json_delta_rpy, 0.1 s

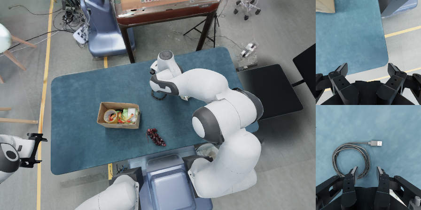R 604 -128 71, 0 0 -100, 67 -75 0, 40. L 279 541 287, -4 1 -100, -97 23 4, 85. Camera 160 0 1022, 30 -6 -95, -20 -98 0

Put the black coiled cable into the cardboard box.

{"right": {"position": {"x": 3.1, "y": 1.0, "z": -8.4}, "rotation": {"roll": 0.0, "pitch": 0.0, "yaw": 1.8}}}
